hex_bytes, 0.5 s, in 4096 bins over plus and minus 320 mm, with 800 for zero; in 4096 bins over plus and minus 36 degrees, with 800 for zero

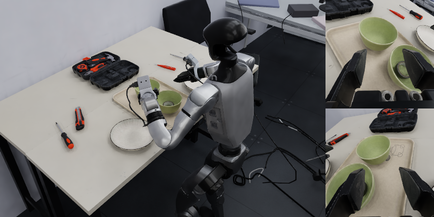R 67 799 1216, -88 40 24, 35 22 91, 54. L -63 803 1112, -5 39 92, 96 -23 15, 56. Camera 918, 0 63 78, 100 0 0

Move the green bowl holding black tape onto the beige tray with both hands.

8028018018008008005668008008008027FA7F8544
